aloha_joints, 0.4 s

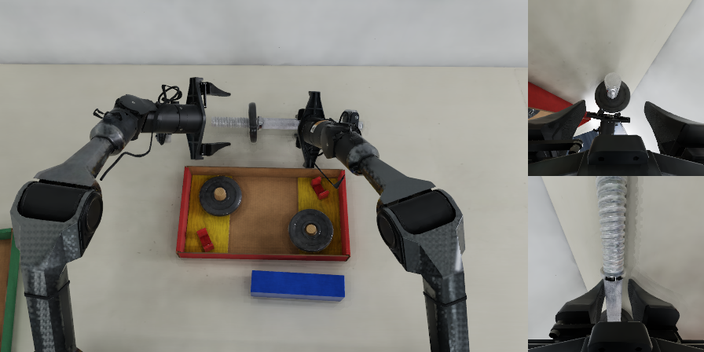R joints 21 135 -94 12 12 97, 548 -87 26, 59 26 -76, -79 3 -61, 37. L joints -8 132 -94 -69 44 -38, 520 88 93, 38 -70 -60, 86 1 52, 99. Camera 11 0 909, 42 0 -91, 2 -100 1
[-0.143, 2.295, -1.638, -1.201, 0.774, -0.655, 0.99, 0.363, 2.364, -1.645, 0.209, 0.214, 1.695, 0.37]

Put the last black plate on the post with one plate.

[-0.191, 2.313, -1.649, -1.179, 0.690, -0.705, 1.00, 0.353, 2.375, -1.677, 0.521, 0.257, 1.396, 0.38]
